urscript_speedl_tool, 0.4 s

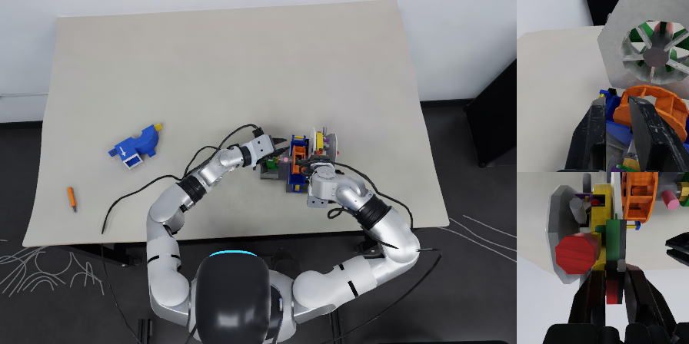R 137 858 341, 4 77 64, -100 0 6, 12. L 62 903 399, 87 30 40, 34 22 -91, 16. Camera 1051, -1 94 34, 100 1 0

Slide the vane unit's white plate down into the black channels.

speedl(in_tool([0.008, 0.006, 0.009, 0.00, -0.01, 0.01]), a=5) # right
rq_move(255) # right
speedl(in_tool([0.000, 0.000, 0.000, 0.00, 0.00, 0.00]), a=5) # left
rq_move(203) # left
